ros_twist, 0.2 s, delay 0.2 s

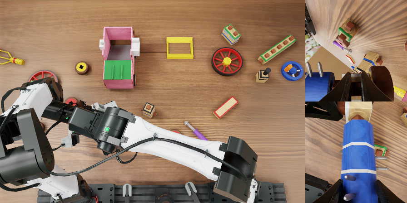R 161 119 164, 14 6 -99, 41 -91 0, 34. L 220 181 95, -12 -80 -59, 72 33 -60, 13. Camera 20 23 905, 32 0 -95, -2 -100 -1

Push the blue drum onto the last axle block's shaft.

right_twist: {linear: {x: 0.005, y: 0.006, z: -0.004}, angular: {x: 0.00, y: 0.00, z: 0.00}}
right_gripper: {position: 0.000}
left_twist: {linear: {x: 0.000, y: 0.000, z: 0.000}, angular: {x: 0.00, y: 0.00, z: 0.00}}
left_gripper: {position: 0.000}
